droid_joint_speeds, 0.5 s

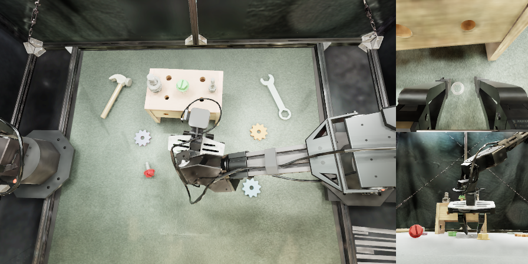R joints 4 35 1 -41 69 125, 97 -20 14, 59 -7 -80, -14 -99 -1, 31. L joints -7 -50 34 3 96 -5, 0 335 260, -1 -20 -98, 100 -1 -1, 49. Camera -58 -45 645, 25 5 -97, 2 -100 -5

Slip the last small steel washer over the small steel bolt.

[0.00, 0.01, 0.01, -0.01, -0.02, 0.02, 0.46, 0.00, 0.00, 0.00, 0.00, 0.00, 0.00, 0.15]
